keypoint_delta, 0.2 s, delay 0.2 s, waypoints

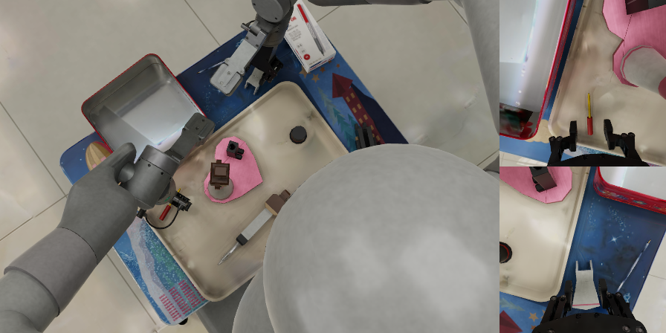R 11 1167 373, -15 97 -21, -83 -1 56, 33. L -153 1182 133, 0 100 2, 86 1 -51, 35. Camera 1241, 0 99 16, 100 0 0

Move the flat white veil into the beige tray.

R499501499497499504504499499 L501503502503501494496501499
